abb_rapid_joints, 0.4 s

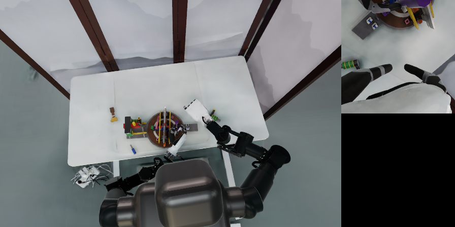R joints 45 -35 37 110 -126 22 -22, 438 -96 219, 35 15 -93, 57 75 34, 18, tips -29 133 182, -35 168 191, -34 130 137, -57 133 135, -75 133 133. L joints -21 -2 -20 -79 -116 -28 24, 393 -25 158, 97 22 -13, 22 -98 -5, 10, tips 45 134 179, 52 161 187, 48 129 136, 70 130 131, 89 132 128. Camera 40 19 1244, 36 -2 -93, -8 -100 -2
T_ROB_R: MoveAbsJ [44.9,-34.6,36.9,110.0,-126.3,22.0,-22.4], vmax, fine, tool0;
T_ROB_R: g_MoveTo 17.8;
T_ROB_R: Set_thumb [-29.3,133.3,182.2];
T_ROB_R: Set_index [-34.8,168.0,190.7];
T_ROB_R: Set_middle [-34.4,130.3,137.1];
T_ROB_R: Set_ring [-57.1,132.6,135.4];
T_ROB_R: Set_little [-75.4,132.6,133.3];
T_ROB_L: MoveAbsJ [-21.3,-2.4,-20.0,-79.3,-116.4,-27.8,23.7], vmax, fine, tool0;
T_ROB_L: g_MoveTo 9.5;
T_ROB_L: Set_thumb [45.2,133.7,179.0];
T_ROB_L: Set_index [51.8,160.8,186.8];
T_ROB_L: Set_middle [47.9,129.1,135.6];
T_ROB_L: Set_ring [69.6,130.2,131.1];
T_ROB_L: Set_little [88.6,132.1,128.1];

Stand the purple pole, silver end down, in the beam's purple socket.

T_ROB_R: g_MoveTo 22.3;
T_ROB_R: Set_thumb [-29.1,134.0,181.8];
T_ROB_R: Set_index [-34.7,167.3,190.5];
T_ROB_L: MoveAbsJ [-22.6,-5.6,-19.5,-77.6,-120.7,-29.7,21.9], vmax, fine, tool0;
T_ROB_L: g_MoveTo 0.0;
T_ROB_L: Set_thumb [45.3,133.3,179.2];
T_ROB_L: Set_index [51.9,161.1,186.9];
T_ROB_L: Set_ring [69.5,130.2,130.9];
